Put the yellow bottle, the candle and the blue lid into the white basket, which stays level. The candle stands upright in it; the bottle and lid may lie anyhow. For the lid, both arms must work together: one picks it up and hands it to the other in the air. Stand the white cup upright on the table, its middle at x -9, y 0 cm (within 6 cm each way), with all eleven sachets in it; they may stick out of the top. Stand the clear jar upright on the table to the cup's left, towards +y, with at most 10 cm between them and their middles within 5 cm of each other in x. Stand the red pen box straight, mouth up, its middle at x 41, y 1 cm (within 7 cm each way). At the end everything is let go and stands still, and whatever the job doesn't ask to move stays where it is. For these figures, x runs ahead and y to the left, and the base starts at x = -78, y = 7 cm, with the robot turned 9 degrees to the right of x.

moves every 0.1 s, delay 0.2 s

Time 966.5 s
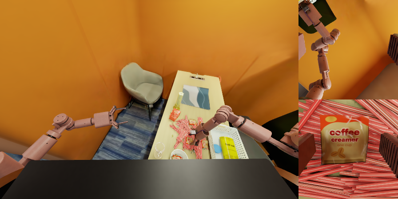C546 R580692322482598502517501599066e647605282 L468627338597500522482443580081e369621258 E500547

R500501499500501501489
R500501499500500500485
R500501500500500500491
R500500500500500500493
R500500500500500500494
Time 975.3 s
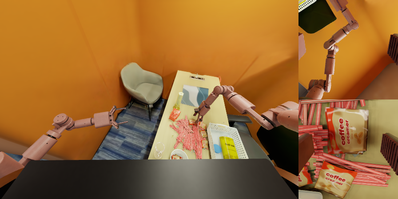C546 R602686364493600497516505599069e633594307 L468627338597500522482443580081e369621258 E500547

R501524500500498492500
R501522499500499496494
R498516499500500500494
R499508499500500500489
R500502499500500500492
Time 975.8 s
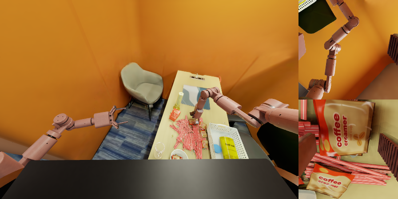C546 R603694364512599498513500599063e623596310 L468627338597500522482443580081e369621258 E500547

R500500500500500500488
R500500500500500500492
R500500500500500500494
R500500500500500500495
R500499500500500500495
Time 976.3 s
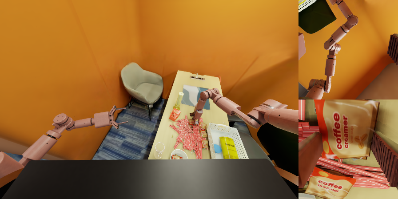C546 R603696363512599498513500599052e622596309 L468627338597500522482443580081e369621258 E500547

R500499500500500500505
R500497500
R500495500
R500492500
R501489500
R501482500
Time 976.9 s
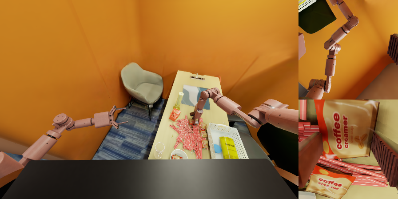C546 R603694363512599498513500599052e623596309 L468627338597500522482443580081e369621258 E500547

R500475500
R501480501
R501487502
R500493501
hold
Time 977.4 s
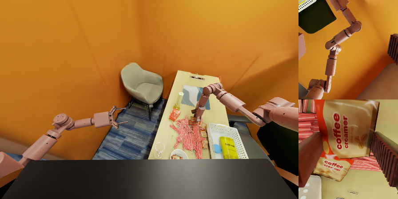C546 R603684363512599498512500599052e626594310 L468627338597500522482443580081e369621258 E500547

hold
hold
R500494499
R500488499
R497474496
R493463491
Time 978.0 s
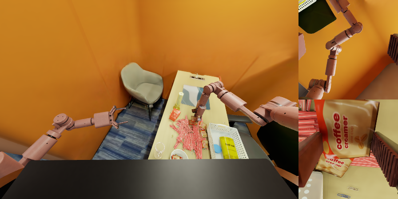C546 R603682363512599498512500599051e628593310 L468627338597500522482443580081e369621258 E500547

R485465479500501500500
R477470467
R472484459500500500500
R468496453500501499500
R466500450
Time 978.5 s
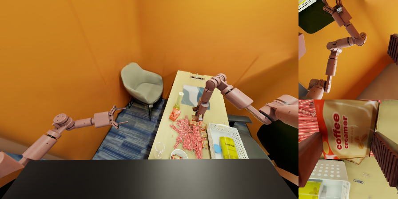C546 R595665351512599498515501599051e630591310 L468627338597500522482443580081e369621258 E500547

R466501451500501500500
R466501450
R465501450500500500500
R465501450500501500500
R465501450
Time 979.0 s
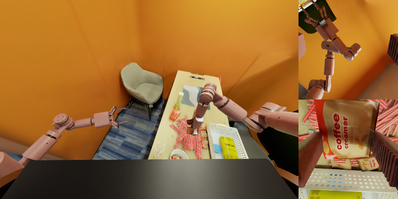C546 R577664324513599497518501598051e622600305 L468627338597500522482443580081e369621258 E500547

R464501450500500501500
R464501449500501500500
R468503454
R471506459499500501500
R481518472
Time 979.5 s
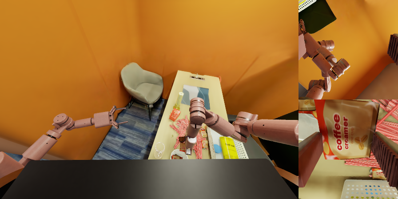C546 R558665297514599497521500598051e605610297 L468627338597500522482443580081e369621258 E500547

R490529485
R497531493e507505492
R500531497e509504494
R502524499
R502517499
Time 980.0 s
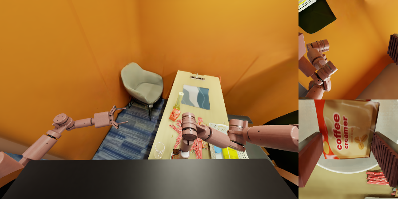C546 R551677286513599496521501598051e600614289 L468627338597500522482443580081e369621258 E500547

R501508500500501499514
R501501499500501499510
R500500500500500500506
hold
hold
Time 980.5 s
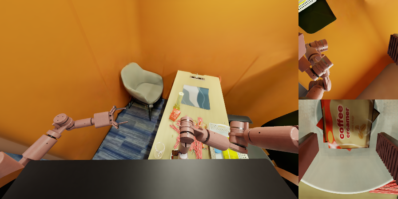C546 R551683286514599496522501598061e602615287 L468627338597500522482443580081e369621258 E500547

hold
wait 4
R500494500
R500487499
R500474501
R501462502501501501500
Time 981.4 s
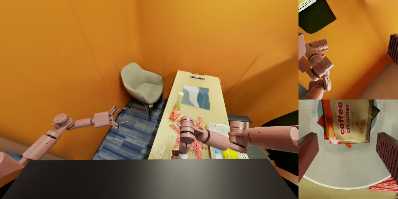C546 R552682286514599496522501598061e602615288 L468627338597500522482443580081e369621258 E500547

R505467513503508503500
R510475523504514504500
R515487531506519504500
R516498536507522504500
R519502537507523504500
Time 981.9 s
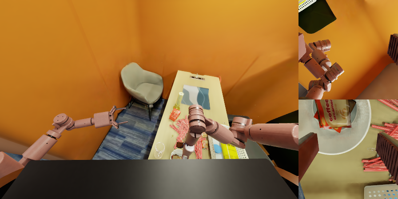C546 R555666293509600499537498593061e603613292 L468627338597500522482443580081e369621258 E500547

R519503537507523505500
R519503536507523505505e528498498
R520502536507523504505e525498497
R520502536507522504505
R519502536507523505500
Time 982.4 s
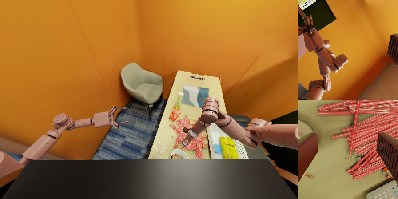C546 R564667313502599510574492566063e617613292 L468627338597500522482443580081e369621258 E500547

R519502536507523505500
R519503536507522504500
R519503535507522504500
R519502535507523505500
R518502534506522505505
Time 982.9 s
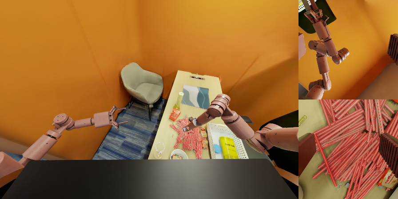C546 R574667334500597524596493527066e625613288 L468627338597500522482443580081e369621258 E500547

R517502533506521504505
R512502523504515503505
R507502513502509502500
R503501507502504501500
R500500501
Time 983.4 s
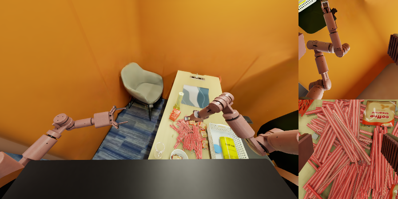C546 R582668350504594533600499490070e626615286 L468627338597500522482443580081e369621258 E500547

hold
hold
hold
R505505503
R510509506499501500500
R520519513499502499500
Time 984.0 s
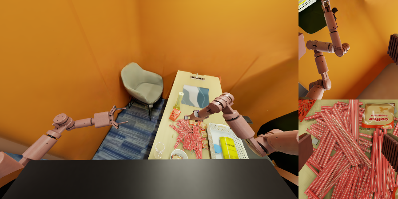C546 R583669351504594535599500488071e626615285 L468627338597500522482443580081e369621258 E500547

R529528519500503499500
R533531518499503500505
R532531519499503500505
R523522513499503499505
R514513506
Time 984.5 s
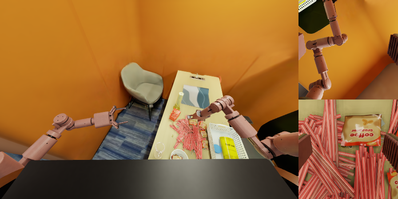C546 R596681361505594534599500484073e631615283 L468627338597500522482443580081e369621258 E500547

R506505504
R502501501
hold
hold
hold
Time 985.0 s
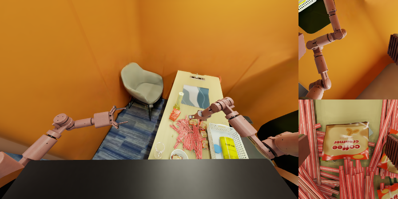C546 R601686363507594533598499482076e631614283 L468627338597500522482443580081e369621258 E500547

R500506501
R500511502498501500500
R499519503497501500500
R499526505498501500500
R500521502498501500496
R500513501
R500507501
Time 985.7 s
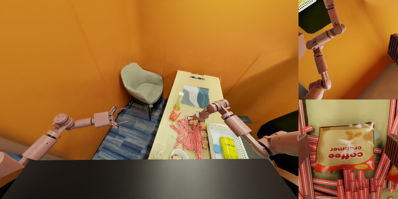C546 R602695365508595530598498480076e628615284 L468627338597500522482443580081e369621258 E500547

R499505499500500500507
R500504499
R500503499
R501503498
R501503498
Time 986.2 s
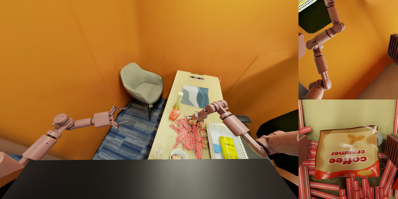C546 R601697367507595531598500479076e627615285 L468627338597500522482443580081e369621258 E500547

R500502498
R501502498
R501502499
R500502499
R500502498
R501502498
R501502498
R500502498
R501502499
R500500498499498499500
R499499498499497499500
R499499498499497499490
hold
R500501499500499500485
R501502498500498499489
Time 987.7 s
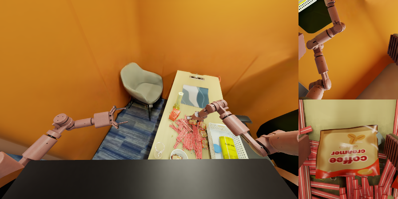C546 R600696367507595530598499480073e627615285 L468627338597500522482443580081e369621257 E500547

R501501498499497499492
R502500498499497499500
R501498499
R500499498
R500497499
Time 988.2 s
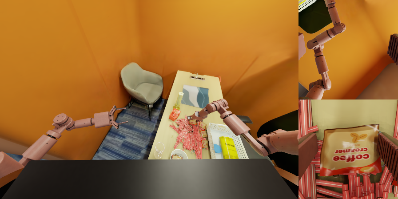C546 R600695367506595530598499481062e628614286 L468627338597500522481443580081e369621257 E500547

R501495500
R500487500
R500479500
R500477501
R500477501
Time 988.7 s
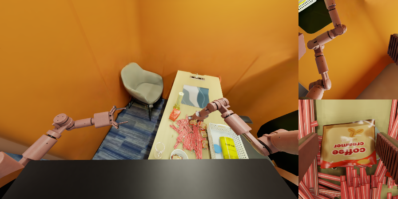C546 R601692365507596529598498482060e629614286 L468627338597500522482443580081e369621258 E500547

R500487501
R500497501e497502499
Re496503498
hold
hold
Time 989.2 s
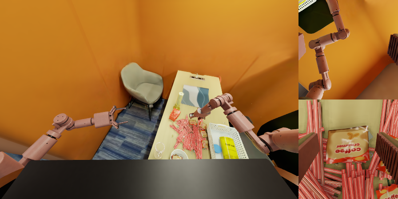C546 R601684365507595529598498482060e630613288 L468627338597500522482443580081e369621258 E500547

hold
R500501500499496499500
R499501500499492499500
R498501500498486498500
R498501500496480497500
R498501501496478498500
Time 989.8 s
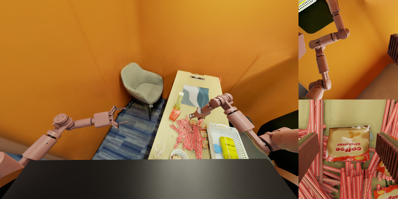C546 R600685365506596528600496492060e631612288 L468627338597500522482443580081e369621258 E500547

R498501500496477498500
R498501500496477497500
R498501501496478497500
R497501500495477497500
R497501500496477497500
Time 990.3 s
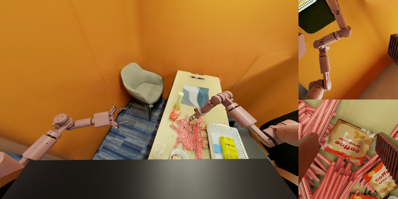C546 R599685365499598521593493537060e635607293 L468627338597500522482443580081e369621258 E500547

R497501501496478497500
R498501500495477497500
R497500500496477498500
R497501500496477498500
R497501501496477497500
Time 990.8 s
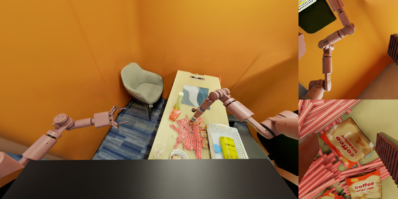C546 R597686365497599512566493575060e633601300 L468627338597500522482443580081e369621258 E500547

R496501501496477497500
R496501500495478498500
R496500500496479498500
R497500500498485498500
R498500500498491499500
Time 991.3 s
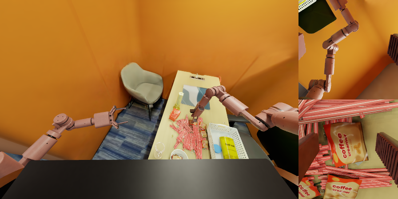C546 R596687365499600502526498597060e629597307 L468627338597500522482443580081e369621258 E500547

R499500501499496500500
hold
hold
hold
R498506499
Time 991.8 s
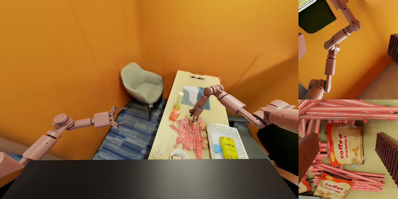C546 R595687365500600500514500599060e626596309 L468627338597500522482443580081e369621258 E500547

R497511499
R497519499
R497527499
R498521498
R499513498
R500508499
